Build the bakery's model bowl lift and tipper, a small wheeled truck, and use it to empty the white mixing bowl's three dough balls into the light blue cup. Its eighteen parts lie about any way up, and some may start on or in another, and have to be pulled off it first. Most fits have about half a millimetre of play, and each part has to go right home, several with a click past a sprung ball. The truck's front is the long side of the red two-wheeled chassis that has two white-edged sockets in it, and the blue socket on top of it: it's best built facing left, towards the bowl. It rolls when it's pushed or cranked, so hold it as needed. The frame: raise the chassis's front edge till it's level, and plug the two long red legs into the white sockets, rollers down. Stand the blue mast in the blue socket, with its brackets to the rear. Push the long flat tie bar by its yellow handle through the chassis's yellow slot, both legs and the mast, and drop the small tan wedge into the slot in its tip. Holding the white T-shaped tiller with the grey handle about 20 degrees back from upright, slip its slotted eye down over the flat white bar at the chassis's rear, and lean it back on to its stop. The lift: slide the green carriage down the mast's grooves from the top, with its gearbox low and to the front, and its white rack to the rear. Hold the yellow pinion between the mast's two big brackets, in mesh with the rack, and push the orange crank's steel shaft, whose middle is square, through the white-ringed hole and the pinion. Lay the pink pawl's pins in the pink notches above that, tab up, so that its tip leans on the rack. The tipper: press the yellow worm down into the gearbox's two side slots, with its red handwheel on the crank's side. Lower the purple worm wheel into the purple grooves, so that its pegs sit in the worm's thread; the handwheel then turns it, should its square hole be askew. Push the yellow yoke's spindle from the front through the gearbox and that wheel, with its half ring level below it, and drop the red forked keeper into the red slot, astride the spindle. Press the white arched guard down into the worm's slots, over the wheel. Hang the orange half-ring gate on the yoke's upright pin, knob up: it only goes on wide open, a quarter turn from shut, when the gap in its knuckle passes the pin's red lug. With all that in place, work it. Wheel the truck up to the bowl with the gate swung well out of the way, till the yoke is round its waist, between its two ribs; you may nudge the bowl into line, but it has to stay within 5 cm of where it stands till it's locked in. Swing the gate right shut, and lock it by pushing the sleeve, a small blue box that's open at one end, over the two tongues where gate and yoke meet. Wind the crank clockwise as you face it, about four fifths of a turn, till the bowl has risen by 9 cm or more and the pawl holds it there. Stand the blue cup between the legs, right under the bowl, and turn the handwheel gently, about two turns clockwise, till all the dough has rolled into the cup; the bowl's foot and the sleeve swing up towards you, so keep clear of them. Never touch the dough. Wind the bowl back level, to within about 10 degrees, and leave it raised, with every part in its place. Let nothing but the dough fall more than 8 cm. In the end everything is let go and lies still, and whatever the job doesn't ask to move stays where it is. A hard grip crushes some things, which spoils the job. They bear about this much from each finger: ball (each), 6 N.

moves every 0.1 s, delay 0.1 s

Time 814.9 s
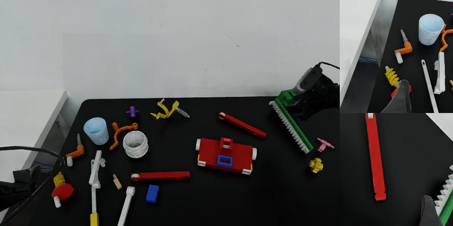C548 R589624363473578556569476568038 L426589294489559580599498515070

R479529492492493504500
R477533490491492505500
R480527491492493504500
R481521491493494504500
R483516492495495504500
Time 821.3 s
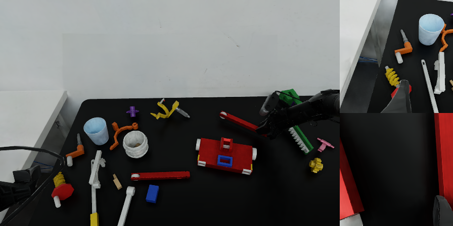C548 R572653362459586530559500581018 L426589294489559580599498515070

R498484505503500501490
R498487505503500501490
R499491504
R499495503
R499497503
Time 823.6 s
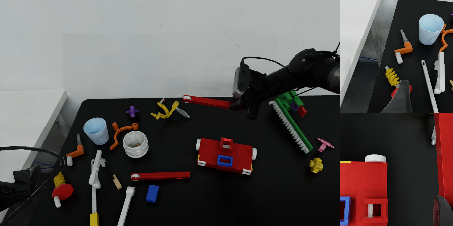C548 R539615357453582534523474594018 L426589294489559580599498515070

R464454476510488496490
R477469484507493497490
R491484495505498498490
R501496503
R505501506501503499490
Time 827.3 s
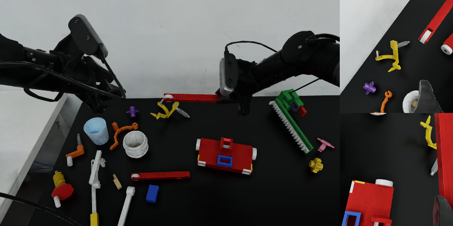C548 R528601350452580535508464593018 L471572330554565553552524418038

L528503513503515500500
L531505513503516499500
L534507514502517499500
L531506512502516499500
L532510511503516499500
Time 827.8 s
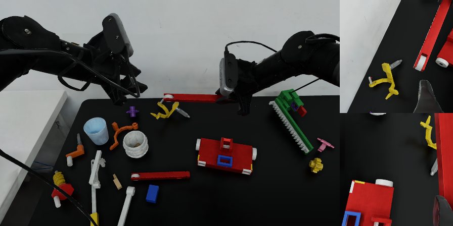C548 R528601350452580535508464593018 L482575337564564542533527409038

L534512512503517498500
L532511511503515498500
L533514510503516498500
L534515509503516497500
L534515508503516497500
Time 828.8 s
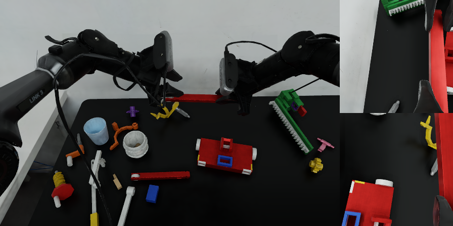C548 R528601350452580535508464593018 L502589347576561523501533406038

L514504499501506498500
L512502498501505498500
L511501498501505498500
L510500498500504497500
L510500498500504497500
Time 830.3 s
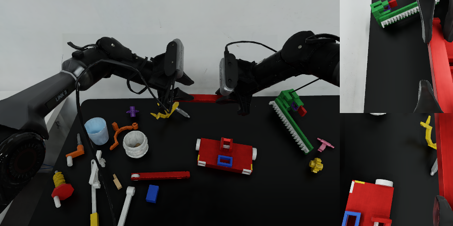C548 R528601350452580535508464593018 L509594348580558516493535407038

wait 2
L505504501
L511510502
L516515503499499501500
L517518504
L512515507
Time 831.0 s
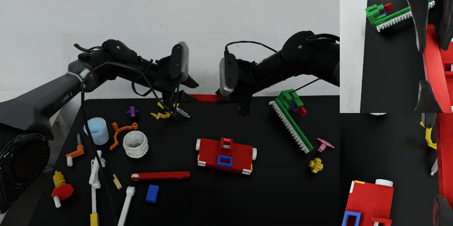C548 R528601350452580535508464593018 L513596346580558513490534406038

L509512509
L508509509501497500500
L508508509
L508508508
L507507508
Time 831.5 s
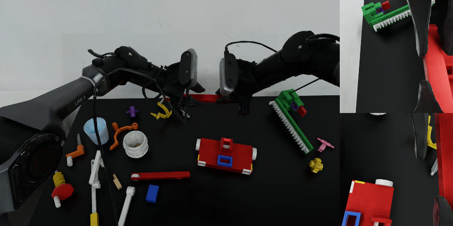C548 R528601350452580535508464593018 L517600347580559513490534406038

L505505507
L505505507
L506505508
L505505507
L503504507
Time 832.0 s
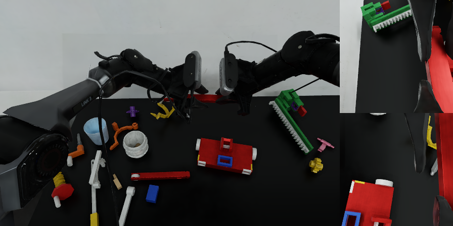C548 R528601350452580535508464593018 L519601347580559513490534406038

L501502506
L500502506
L500501506
L500501506
L500501505
L500501503
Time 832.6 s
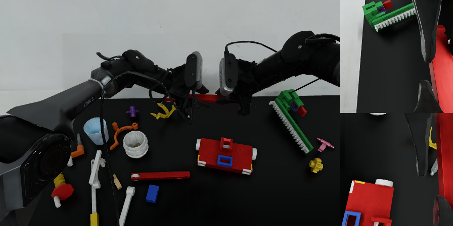C548 R528601350452580535508464593018 L519602348580559514491534406038

hold
hold
hold
hold
L500500500500500500462
L500500500500500500462
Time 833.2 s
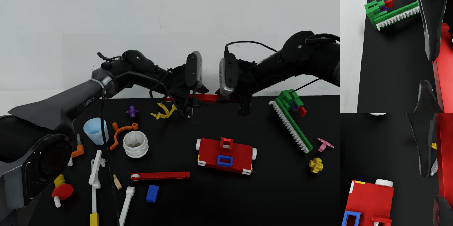C548 R528601350452580535508464593018 L519602349580559515492534406030

L500500500500500500477
L500501498499501501483
L500501498499501501483
L500501498499501500483
hold
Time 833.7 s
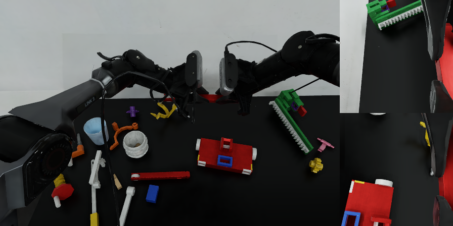C548 R528601350452580536508464593018 L519602350579559516493535406018

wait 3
R500501499500500499515
R501503498499500499515
R501502498499500499512
R501505496 L499495501
R506499492 L500490502
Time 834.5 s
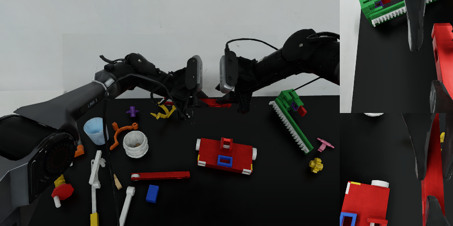C548 R528600351452579537510462592031 L519605349579560513492532406018

R511492488498498499500 L500489502503499499490
R515487484497498498500 L501490502
R517486482497498498500 L500490502
R512494485496498498500 L500492501
R508503489496498498500 L500495501
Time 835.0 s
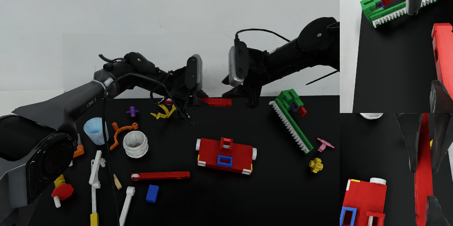C548 R532592349451578539510461591031 L519604349579560514492533406018

R505509491495498497500 L500497501
R504511492495498497500
R503511492496498497500
R503511493496499497500
R503510494496499498500
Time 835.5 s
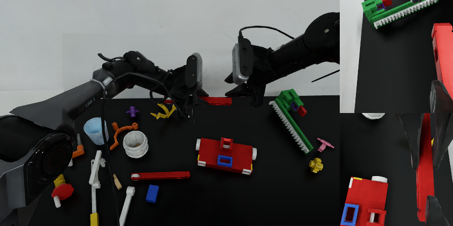C548 R533591348451578538509461592031 L519603349579560514492533406018

R502509495497499499500
R501507496
R501505498
hold
hold
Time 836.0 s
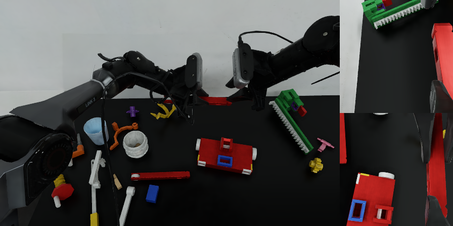C548 R534594346452580535509464593031 L519603349579560514492533406018

hold
hold
L488492499498495501490
L475484497496490502490
L468481495495487502490
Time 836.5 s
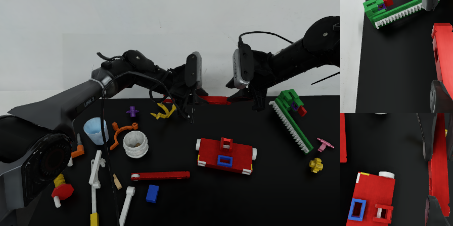C548 R534594346452580535508464593031 L518601349579560516494533406018

L462482495494485502490
L460485494493484502490
L462489493493485503490
R499509495496503496519 L462489491494484502490
R498518488492505493519 L461489490494484502490
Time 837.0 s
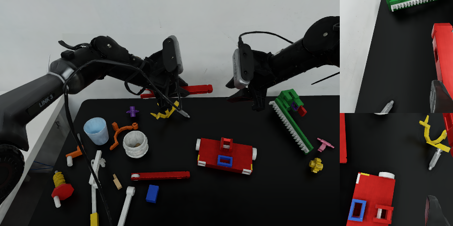C548 R534594346452580535508464593036 L504591346573563527512528405018

R498523485490507491509 L463490490494484502490
R499531485489507489500 L462490489494484501490
R500537487489507488500 L461491487495483501490
R501538489490506489500 L464493487495484501490
R502542490490506488500 L465494486496484501490
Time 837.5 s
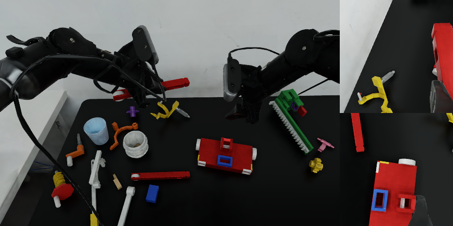C548 R533604340465590527513476596049 L490583341565565539531523408018

R502544491490507488500 L465495486496483500490
R502543491491507488500 L465497486496483500490
R503544490491506487500 L465498485496483500490
R504544489492506486500 L465498484497483499490
R504543489493506486500 L467499485497483499490
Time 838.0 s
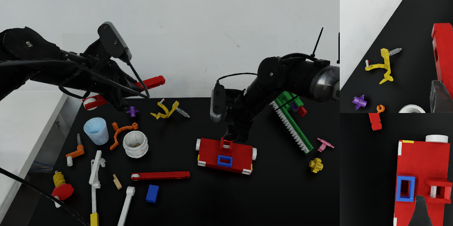C548 R534620335481597516518488598049 L477577334556567549550520416018

R506543488494506485500 L466500484498483499490
R507543487495505483500 L465501483498482499490
R507538488496504484500 L468503484498483499490
R504525493498503490500 L467504482498482499490
R502512498500501495500 L465505480498480498490
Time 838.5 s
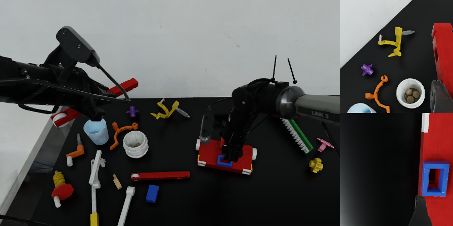C548 R536636329501600507523493597049 L465574326546566559568517429018

R501504501 L470506485499483498490
R500502502 L470507484499483498490
R500502501 L468508482500481498490
R500502501 L473508486500484498490
R500502501 L471510485500483498490
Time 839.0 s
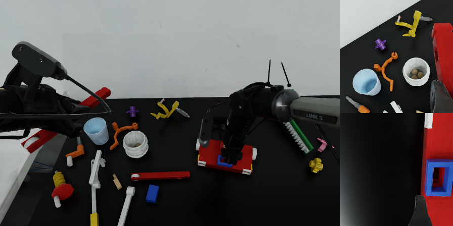C548 R537637329504600507524492597049 L454574317533565568583513446018

R500502500 L469511482500481497490
L475511487500484498490
L474513485501483498490
L470515483501481497490
L476512488501485498490
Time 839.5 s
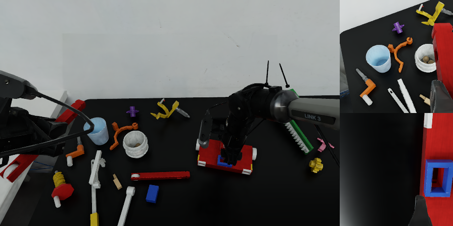C548 R537638329504600508524491597049 L445576308521564574594509466018

L475514487501484497490
L473517484502482497490
L478515488501485498490
L478516489501485498490
L478515490502485498490
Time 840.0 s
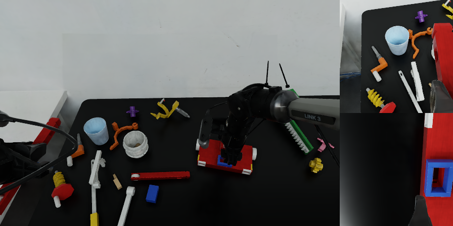C548 R537638329505600508524492597049 L436581301507562578599504487018

L479516489502485498490
L484512495501490499490
L486511497501491500490
L488510498502493500490
L488511498501493499490
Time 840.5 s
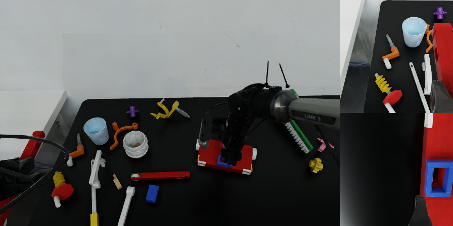C548 R537638329505600508524492597049 L431585296497560580600500503018

L489509498501494501490
L491508499501495501490
L492508500501495500490
L491508500501495500490
L491508500501495501490
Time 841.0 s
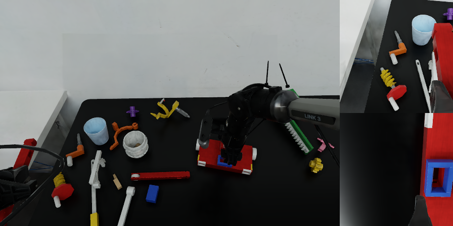C548 R537638329505600508524492597049 L428588294493559580599498511018

L492506502501496501490
L494504503
L496502505
L497502505
L497502505
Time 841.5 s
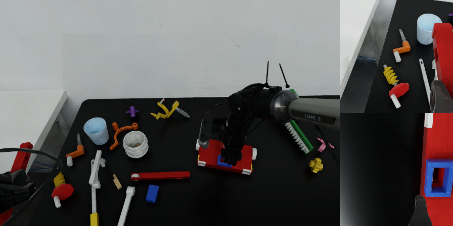C548 R537638329505600508524492597049 L427589293490559580599496515018

L497502505
L497502504
L498502503
L499503502
L499503501
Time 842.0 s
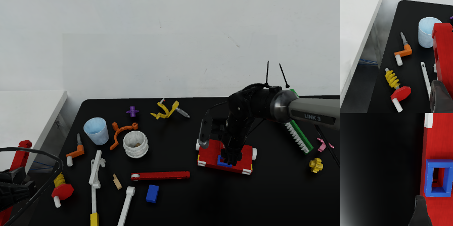C548 R537638329505600508524492597049 L426588294489557581599498515018

hold
hold
hold
hold
hold
